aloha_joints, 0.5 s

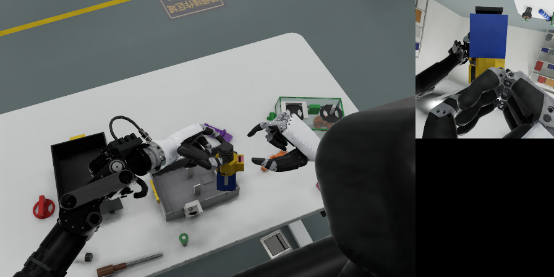R joints 8 -41 38 104 -104 -44 12, 353 -89 268, 12 99 4, 66 -11 75, 44, tips -68 107 188, -75 174 205, -73 119 151, -92 124 140, -112 129 130. L joints -54 26 -33 -88 41 -21 24, 369 -36 256, -46 -88 -13, 87 -42 -26, 29, tips 49 113 185, 52 179 195, 53 126 143, 74 131 135, 94 134 126. Camera -26 173 968, 51 -22 -83, -39 -92 0
[-0.943, 0.453, -0.580, -1.528, 0.720, -0.367, 0.424, 0.32, 0.049, 0.113, 0.185, 0.052, 0.179, 0.195, 0.053, 0.126, 0.143, 0.074, 0.131, 0.135, 0.094, 0.134, 0.126, 0.142, -0.717, 0.666, 1.821, -1.813, -0.770, 0.218, 0.48, -0.068, 0.107, 0.188, -0.075, 0.174, 0.205, -0.073, 0.119, 0.151, -0.092, 0.124, 0.140, -0.112, 0.129, 0.130]

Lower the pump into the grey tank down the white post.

[-0.959, 0.456, -0.554, -1.528, 0.704, -0.356, 0.411, 0.00, 0.049, 0.113, 0.185, 0.052, 0.179, 0.195, 0.053, 0.126, 0.143, 0.074, 0.131, 0.135, 0.094, 0.134, 0.126, -0.101, -0.421, 0.957, 1.665, -2.128, -0.775, 0.364, 0.45, -0.068, 0.107, 0.188, -0.075, 0.174, 0.205, -0.073, 0.119, 0.151, -0.092, 0.124, 0.140, -0.112, 0.129, 0.130]
